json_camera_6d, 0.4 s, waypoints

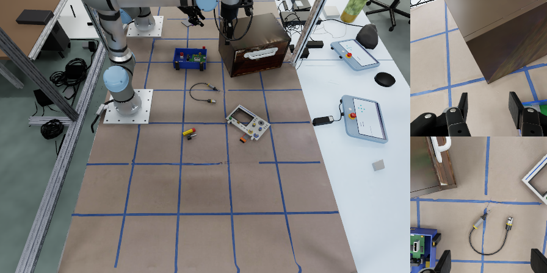R 100 -465 1021, -2 51 86, 5 86 -51, 88. L -15 -692 1286, 68 31 67, -14 95 -29, 50. Camera 1006, 0 -49 -87
{"right": {"position": [0.100, -0.465, 1.021], "rotation": [0.998, -0.032, 0.045, 0.051, 0.859, -0.509], "gripper": 0.088}, "left": {"position": [-0.015, -0.692, 1.286], "rotation": [0.719, -0.105, -0.687, -0.140, 0.946, -0.292], "gripper": 0.050}}

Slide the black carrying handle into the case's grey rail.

{"right": {"position": [0.100, -0.465, 1.021], "rotation": [0.998, -0.032, 0.045, 0.051, 0.859, -0.509], "gripper": 0.088}, "left": {"position": [0.098, -0.761, 1.392], "rotation": [0.823, 0.307, -0.478, -0.409, 0.904, -0.124], "gripper": 0.050}}
